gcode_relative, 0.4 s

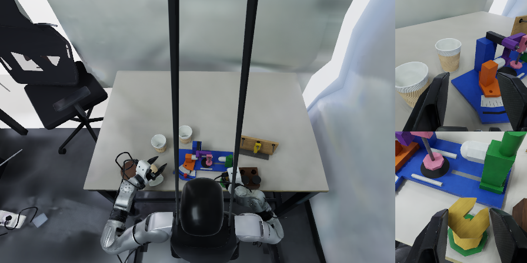R 242 -102 75, 74 28 -61, 33 -94 -3, 36. L 271 186 155, 76 -62 -17, -63 -78 1, 47. Camera -117 3 1061, 51 3 -86, 3 -100 -2

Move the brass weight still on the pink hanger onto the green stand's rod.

T1 G91 G1 X-7.7 Y6.0 Z-7.2 A-0.7 B0.5 C-0.8 S23.4
T2 G91 G1 X0.0 Y0.0 Z0.0 A0.0 B0.0 C0.0 S47.4
